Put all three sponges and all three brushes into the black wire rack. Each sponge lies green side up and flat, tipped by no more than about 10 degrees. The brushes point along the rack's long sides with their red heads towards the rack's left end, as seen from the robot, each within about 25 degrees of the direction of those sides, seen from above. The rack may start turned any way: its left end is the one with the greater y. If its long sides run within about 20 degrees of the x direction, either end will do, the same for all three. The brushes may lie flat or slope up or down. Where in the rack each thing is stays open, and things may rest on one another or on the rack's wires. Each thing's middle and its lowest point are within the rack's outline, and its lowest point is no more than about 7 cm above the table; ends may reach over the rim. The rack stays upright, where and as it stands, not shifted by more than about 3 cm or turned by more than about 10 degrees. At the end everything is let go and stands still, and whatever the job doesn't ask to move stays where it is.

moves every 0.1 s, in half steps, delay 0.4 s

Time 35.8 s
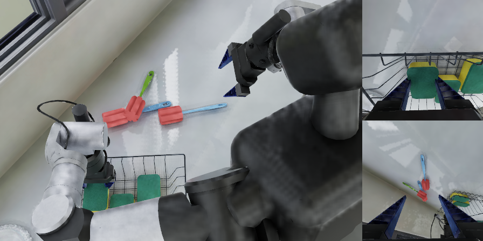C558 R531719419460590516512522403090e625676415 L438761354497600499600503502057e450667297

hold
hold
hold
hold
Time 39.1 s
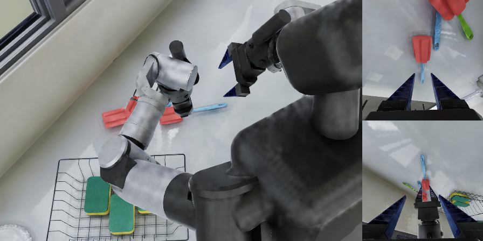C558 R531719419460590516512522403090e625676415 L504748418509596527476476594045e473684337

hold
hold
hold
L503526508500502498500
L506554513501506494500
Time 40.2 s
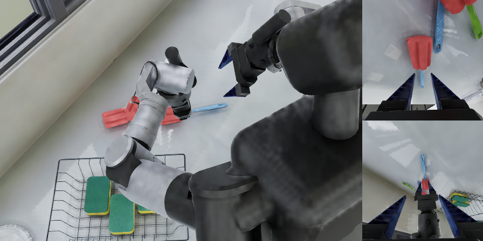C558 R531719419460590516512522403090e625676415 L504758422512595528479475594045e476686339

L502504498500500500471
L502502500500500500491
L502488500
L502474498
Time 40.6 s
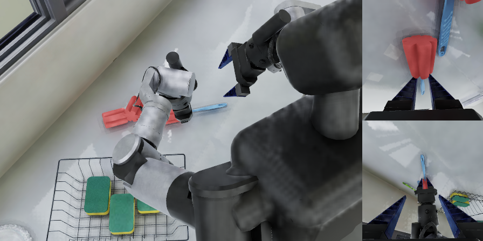C558 R531719419460590516512522403090e625676415 L505764423512595527478475594020e480688340

L500450500
L502436502
L503438504
L502448502
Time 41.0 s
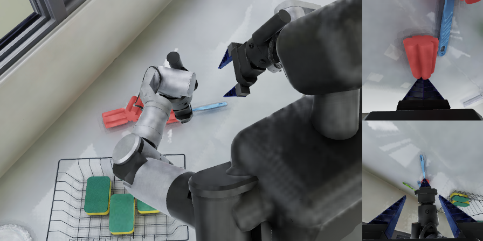C558 R531719419460590516512522403090e625676415 L505763423511596527479476595000e479688340

L500472502e500500500
L500488502e506506499
L504500497
hold
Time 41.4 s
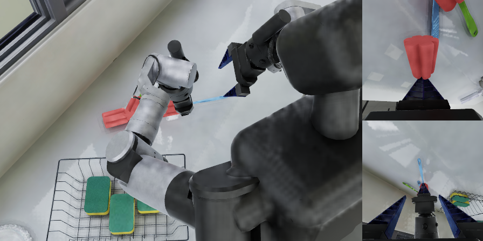C558 R531719419460590516512522403090e625676415 L505752423511596527479476595000e476685341

hold
hold
L484492478
L466484457
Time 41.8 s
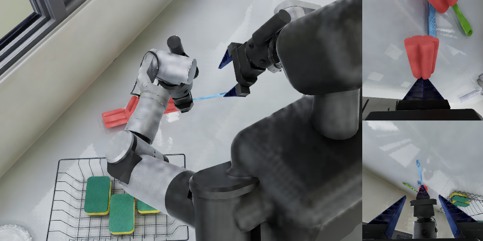C558 R531719419460590516512522403090e625676415 L505749423511595528478475594000e476684340

L439474427494504501500
L427466407490508502500
L414462399489510504500
L415462397488512502500
L413464395488512502500
L411468395487510504500
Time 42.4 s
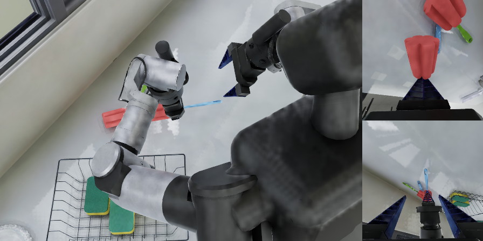C558 R531719419460590516512522403090e625676415 L496745412512596524481478596000e468683332

L413474393487510504500
L413478393487512504500
L411490391487510504500
L411498391486510502500
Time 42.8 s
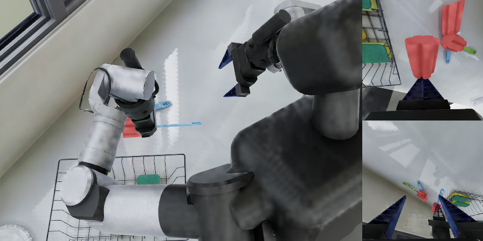C558 R531719419460590516512522403090e625676415 L478738390511598514490487599000e457677317

L425534405490506502500e489464433
L436564422494500501500e496482442
L469576450
L491570481
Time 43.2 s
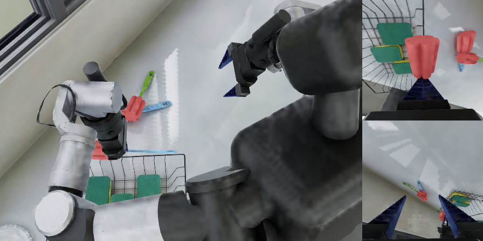C558 R531719419460590516512522403090e625676415 L459734368509600504499496600000e451669302

L502552498
L499538496
L500528498
L502524498
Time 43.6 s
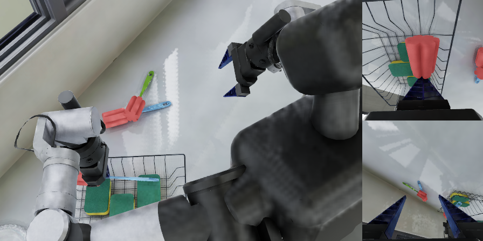C558 R531719419460590516512522403090e625676415 L449746355508600500501500600000e450666292

L500514498500500500534
L500508498500500500534
L500504500500500500524
L500504500500500500505
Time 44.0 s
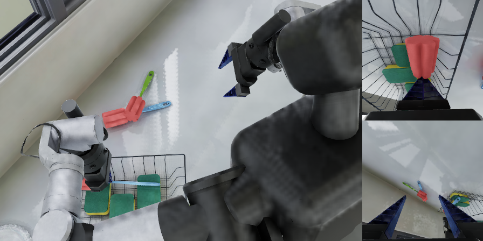C558 R531719419460590516512522403090e625676415 L449753355508600500501500600000e451670293

hold
hold
hold
hold
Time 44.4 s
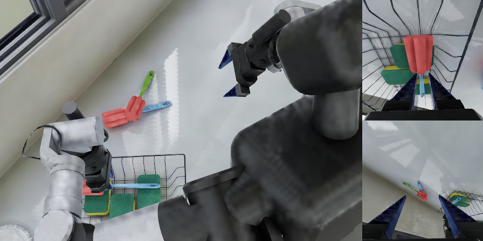C558 R531719419460590516512522403090e625676415 L449754355508600500501500600034e451671293

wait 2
L500478500
L498456498
L505432528500498500500
L513422555502494500500
L527432599512472500511
L535450622516450499511
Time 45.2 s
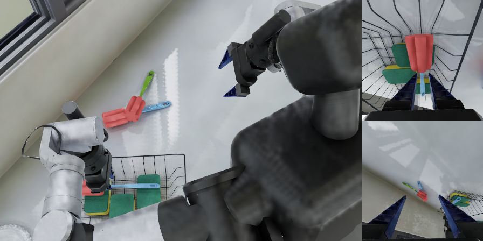C558 R531719419460590516512522403090e625676415 L449752354509600500501500600034e451670293

L543462635520440497506
L541466635522434498500
L543474635522432498500
L545480634522432498500
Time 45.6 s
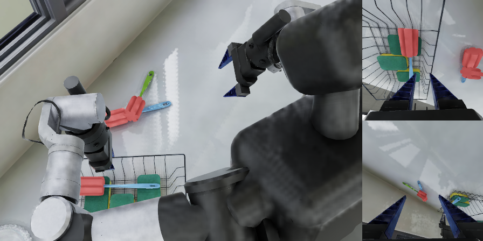C558 R531719419460590516512522403090e625676415 L453740368508600505484496599041e450668300

L541494635522432498500
L539504635522432496500
L529532625518442497500
L522556616514452498500
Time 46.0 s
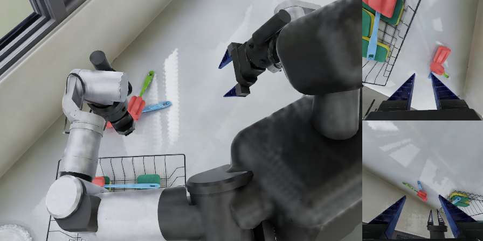C558 R531719419460590516512522403090e625676415 L461734396502597523438483577044e455673314

L506564574506472499500e563528558
L499556543502492500500e545520535
L493532517
L496510503
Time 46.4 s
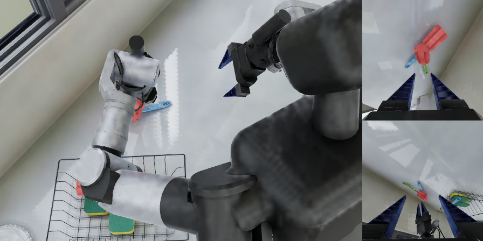C558 R531719419460590516512522403090e625676415 L468738423490593535410476537044e465680330

L496496503
L498496502
L498496502
L498496502
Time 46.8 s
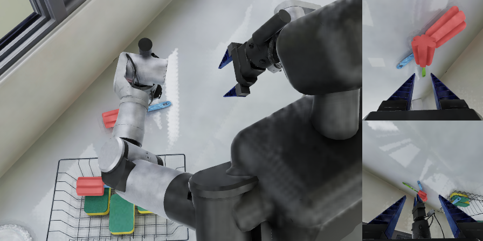C558 R531719419460590516512522403090e625676415 L469748431487592536408476530044e473684338

L498496502
L498496502
L498496502
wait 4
L496522511
L494546523
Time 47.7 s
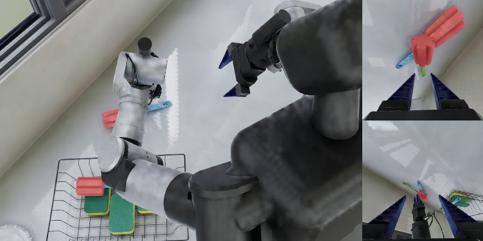C558 R531719419460590516512522403090e625676415 L468747432487592536408476529044e474684338

L494560523
L491560520
L492546512
L495532507
L499516504500500500460
L502508500500500500460
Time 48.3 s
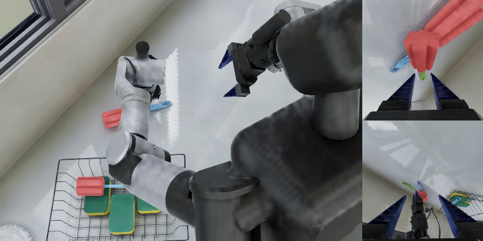C558 R531719419460590516512522403090e625676415 L467756436488592537408476530044e478684342

L502506498500500500471
L502506498498500500492
L505492495498500500495
L509476492
